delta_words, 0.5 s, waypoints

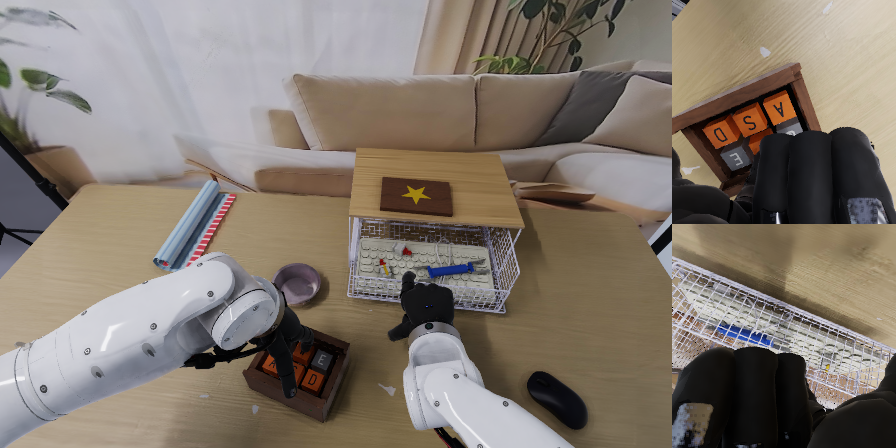R 164 644 380, -16 92 37, -35 29 -89, 98, tips -45 -84 211, -28 -215 210, -20 -127 106, -7 -125 94, 13 -116 90. L -106 614 263, 0 84 -55, 11 54 83, 92, tips -61 96 206, -43 219 207, -19 130 105, -5 129 94, 12 123 88. Camera 719, 0 72 70, 100 1 0

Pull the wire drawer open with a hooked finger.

R left 7 down 4 near 50 tipnear 1i500500500 L left 3 down 5 near 3 tipleft 1 open 1i500500500
